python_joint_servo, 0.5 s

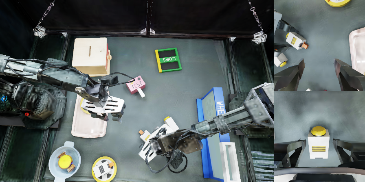R joints 20 26 5 -11 53 -112, -129 -19 23, 11 14 -98, -76 65 0, 55. L joints -4 -10 31 -14 51 -76, -74 124 151, -23 -30 -93, 16 93 -34, 48. Camera -201 28 784, 36 2 -93, 4 -100 -1
right.servo_j([0.344, 0.461, 0.079, -0.191, 0.931, -1.962])
right.gripper.move(0.055)
left.servo_j([-0.064, -0.180, 0.538, -0.253, 0.895, -1.328])
left.gripper.move(0.048)

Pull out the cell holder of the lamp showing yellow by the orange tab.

right.servo_j([0.344, 0.458, 0.080, -0.191, 0.930, -1.961])
right.gripper.move(0.056)
left.servo_j([-0.035, -0.045, 0.530, -0.367, 0.767, -1.596])
left.gripper.move(0.047)
